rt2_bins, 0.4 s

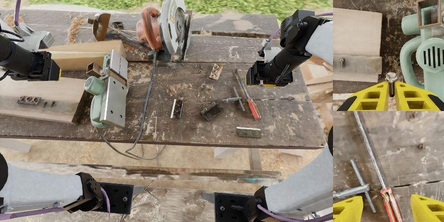R 396 -279 83, 18 0 -98, -2 -100 0, 50. L 306 361 194, 26 -4 -96, 5 -100 6, 6. Camera 52 3 556, 42 7 -91, 8 -100 -4

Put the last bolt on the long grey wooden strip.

0 128 128 128 128 128 128 119 127 191 79 149 114 125 255
